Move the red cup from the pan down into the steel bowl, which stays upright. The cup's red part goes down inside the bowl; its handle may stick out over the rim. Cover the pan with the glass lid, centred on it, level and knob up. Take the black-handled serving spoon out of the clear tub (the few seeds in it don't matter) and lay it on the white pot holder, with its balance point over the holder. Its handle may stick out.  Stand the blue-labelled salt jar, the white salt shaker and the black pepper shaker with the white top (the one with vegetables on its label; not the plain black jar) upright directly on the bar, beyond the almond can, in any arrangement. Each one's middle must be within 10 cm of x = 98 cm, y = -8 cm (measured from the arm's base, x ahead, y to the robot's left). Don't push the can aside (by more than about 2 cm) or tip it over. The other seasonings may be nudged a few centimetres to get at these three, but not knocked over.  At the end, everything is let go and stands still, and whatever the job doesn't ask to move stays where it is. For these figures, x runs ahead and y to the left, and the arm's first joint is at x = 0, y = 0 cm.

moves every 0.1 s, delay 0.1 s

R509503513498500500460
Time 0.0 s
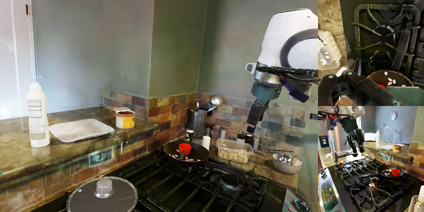C512 R589545395506596529437526427088e651469276

R519506525496500499460
R531509544493500499460
R540510560491500498469
R545511570490500497479
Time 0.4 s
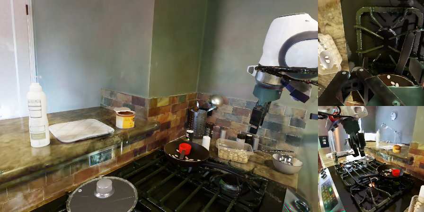C512 R594547399506597524436522426061e649467280

R546512574490500497489
R545513574490500498500
R544514573491499499500
R543514571491499500500
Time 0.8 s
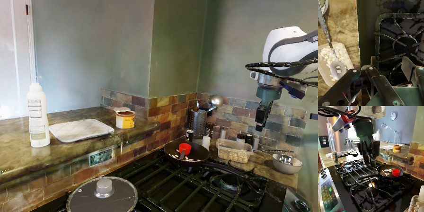C512 R608551417507599515436516425044e642461295

R542514569492499500500
R541514567492499500500
R540514565492499499500
R539515562492499499500
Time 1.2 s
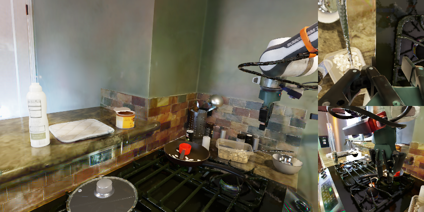C512 R621556433505600507435509424044e632460313

R538516560491498499500
R534518552491498499500
R530520545492498498500
R519515532494499498500
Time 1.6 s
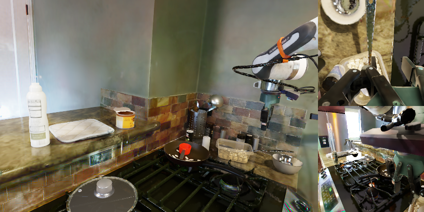C512 R632561448504600500435503424044e622463331

R510508521496499499500
R504500512497499500500
R502495506
R502492503
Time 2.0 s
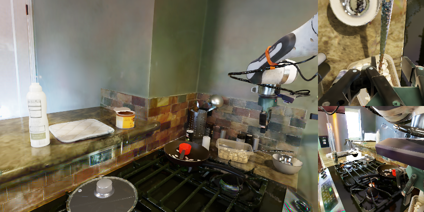C512 R635566454507600496435502424044e617467340

R502493502
R502495502
R501498502
hold
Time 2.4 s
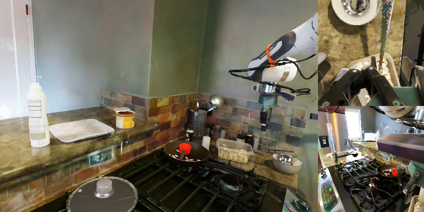C512 R636564454505600496436500423044e617467341

R500502501
R500502500
hold
hold
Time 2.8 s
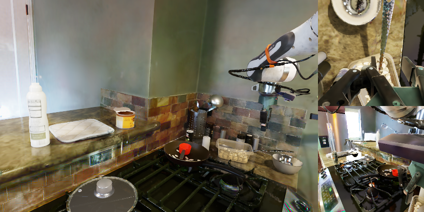C512 R636564454506600495436500423044e617468341

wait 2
R502516496
R505533492501502500500
R507547490
R508556489
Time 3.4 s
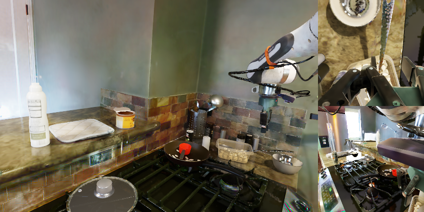C512 R636568453506600494435499424044e617468342

R506550492
R503541495502501500500
R500532498
R499528499
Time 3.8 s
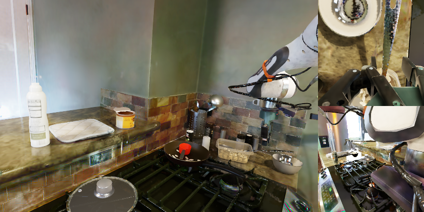C512 R639582451506600494434499425044e615470345

R498527499
R499528499
R499521499
R498514499
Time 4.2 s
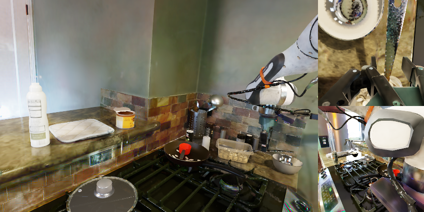C512 R639589451506600494434499425044e614472348

R497508500
R497504500
R497503500
R497503500
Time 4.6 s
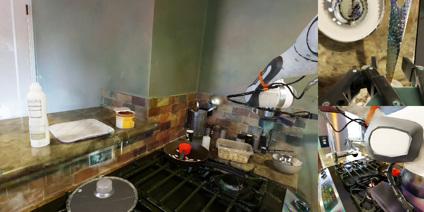C512 R639591451506600494434500425044e614473349

R497502499
R497501498
R498499497
R498497497
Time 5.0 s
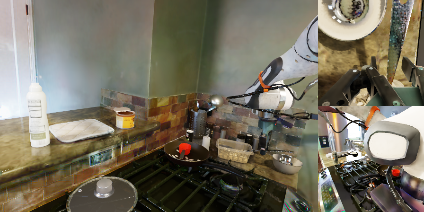C512 R639592451506600495434501425044e614473349

R499496498
R499496498
R500498499
R500499499
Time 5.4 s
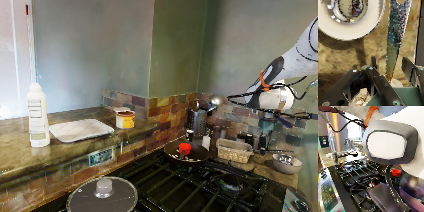C512 R638592451506600496434501425044e614472348

hold
hold
hold
R501501500499500500460
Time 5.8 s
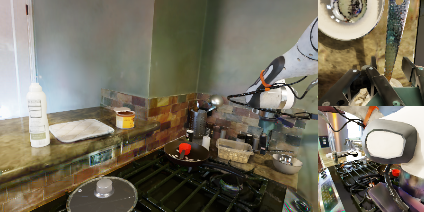C512 R638591450505600496434501425044e615472348

R501501500499500500460
R501500500499500500460
R500500500499500500469
R500500500499500500479
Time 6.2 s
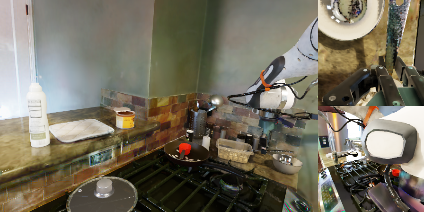C512 R638591450505600496434500425019e615472348

R500500500499500500485
R500487500499500500485
R500473500499500500485
R495450500
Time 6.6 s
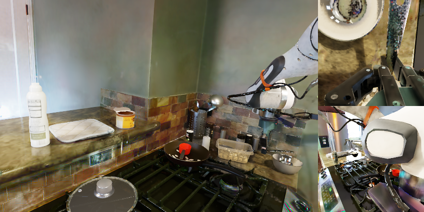C512 R638591450505600495434500425015e615471347

R491429499501500500490
R471421493503500501490
R453422486504500502490
R435433479504500503490
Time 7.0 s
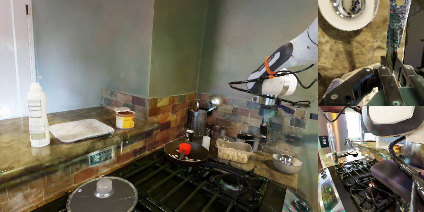C512 R634575450504600496436499423015e618468341

R425444475503500503490
R421455472503500502490
R421462471503500502490
R421467471
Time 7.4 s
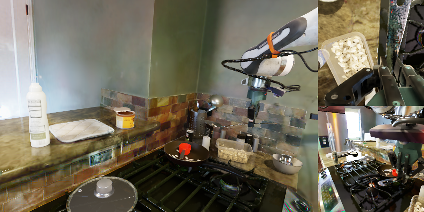C512 R611557445500600499438499421015e621463329

R421470472502501501490
R421473474502501501490
R420475476503501501490
R420477478503501501490
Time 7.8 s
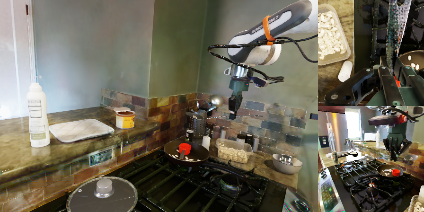C512 R585548438497600501440499420015e621461323

R419479480502501500490
R418481482502501500490
R417483484502501500490
R415487486501501500490
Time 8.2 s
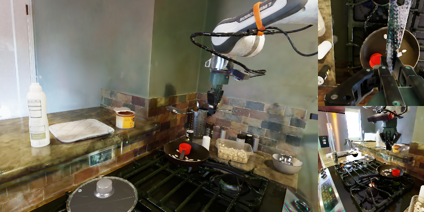C512 R560542430495600503442500419015e618461321

R413491489501501500490
R411495490501502501490
R409497491501502501490
R408499492501502502490
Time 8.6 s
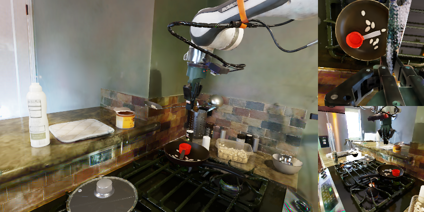C512 R535538423493600505444500417015e611462323

R408500492
R408503492501502502490
R407505492502502503490
R407509492502502504490
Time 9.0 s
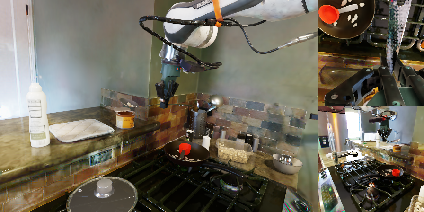C512 R510538418490599507445500416015e601466327

R406511492503503504490
R406514494504503505490
R405517495505503506490
R406519495505503506490
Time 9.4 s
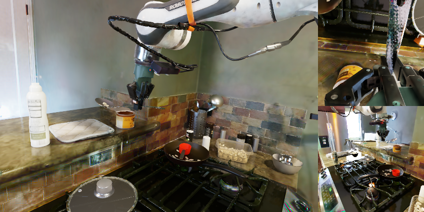C512 R485540413487599508446499416015e588473331

R408521496505503506490
R418524498505503506490
R428527500505503506490
R449521504505503504490
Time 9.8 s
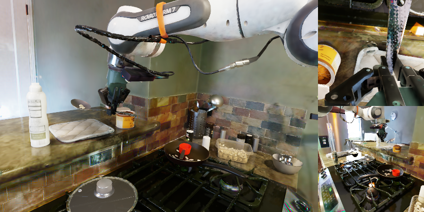C512 R463546408481598510446499416015e576482335

R467513506504503503490
R480504507504503502490
R487499506503503501490
R490498505503502501490
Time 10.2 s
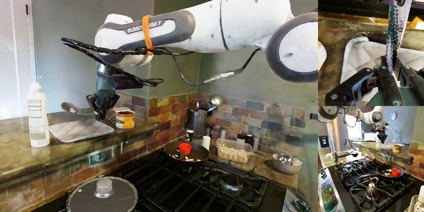C512 R455550408479597512445498416015e570489336

R491500504503502501490
R493503503503502500490
R495504502
R496503501
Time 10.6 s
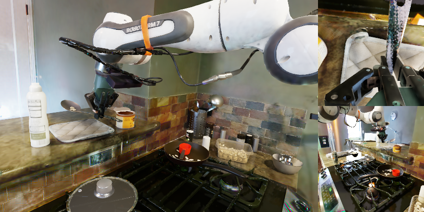C512 R453550409479597513444499417015e570489337

R498501501
hold
R502498501
R502498501
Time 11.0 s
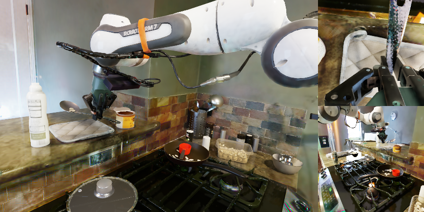C512 R452550410479597515444500417015e569490336

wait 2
R501500498
R501500498
R501500498
R501500498
R501500499
hold
R496511504
R491522509
R490533510
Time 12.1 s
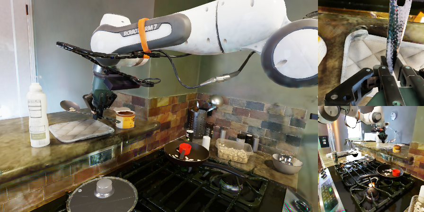C512 R452551410479597515444501417015e568491337

R488541511
R490537510
R493529508
R495516506
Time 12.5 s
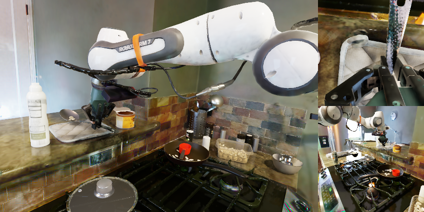C512 R450561412480597515443501418015e566494338

R497507504
R498502503
R498501502
R498501502499499501525
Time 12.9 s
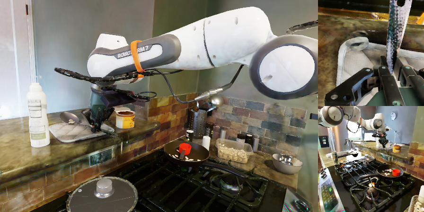C512 R449564412480597516443501418015e565496338

R498501502499499501525
R498501502499499501525
R499501501498499500516
R498502499498499500507
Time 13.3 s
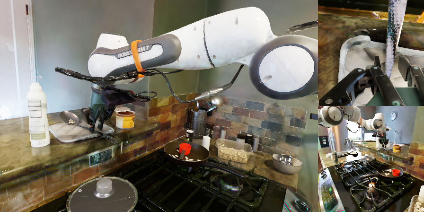C512 R449563413479597516443501418038e565496339

R498503498
R499503498
R500503498
R501501498
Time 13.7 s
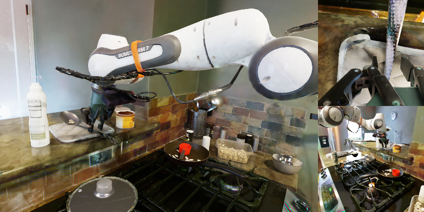C512 R449564413478597515444500417041e565497339

hold
hold
hold
hold
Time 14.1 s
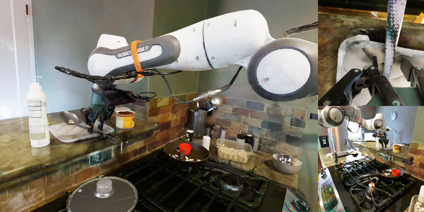C512 R449564413479597514444500417041e565497339

hold
hold
R502482499
R504465498
R515454500501506502500
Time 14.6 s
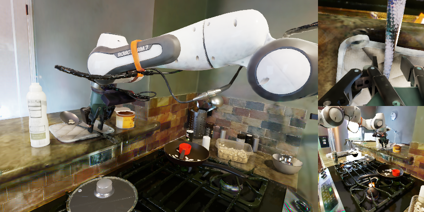C512 R449562413479597514444500417041e565496339

R525450501503513503500
R541456504503519503536
R554465505504523502536
R564475507505525502533
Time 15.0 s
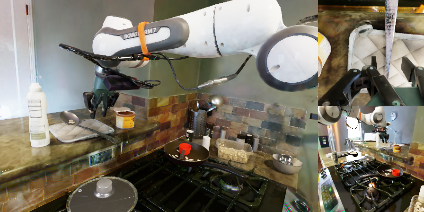C512 R453549414477596517436498423048e569491337

R570482507506526503524
R575492507506527503514
R579498507506528503505
R581508507506529503500
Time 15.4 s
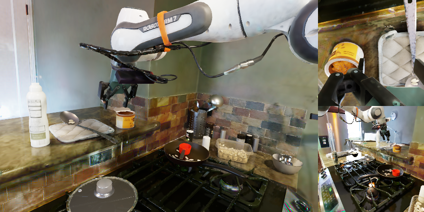C512 R468543420481594527419500441077e579479332

R582515508506529504500
R581522507506528504500
R581526506507528504500
R580529504508528504500
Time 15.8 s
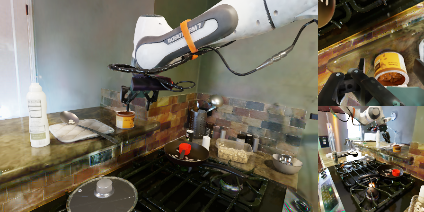C512 R489546426489592537406502466076e589471328

R578531501509527505500
R576533497510526505500
R576534493511525505500
R574536491511524504500
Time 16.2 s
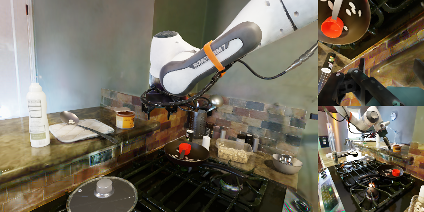C512 R511555432501588548400504495076e597467325

R573538489512524504500
R562538491511522503500
R551537494510520503500
R531526493506513504500
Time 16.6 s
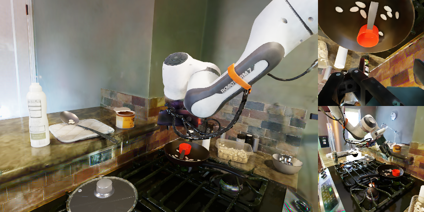C512 R532566433516581557402505521076e602465324

R516515493504507504500
R506507493502502503500
R502504493
R502504493
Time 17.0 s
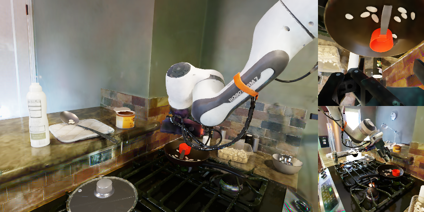C512 R538570433520579558404502529076e602465324

R502504493
R501503493
R501502494
R501499496
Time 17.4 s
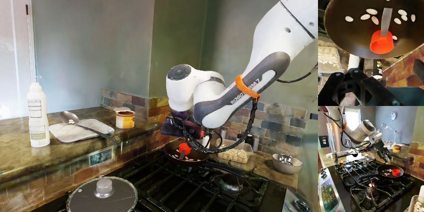C512 R538571432519579559404502529076e602465324

R501498497
R501497499
R501498499
hold
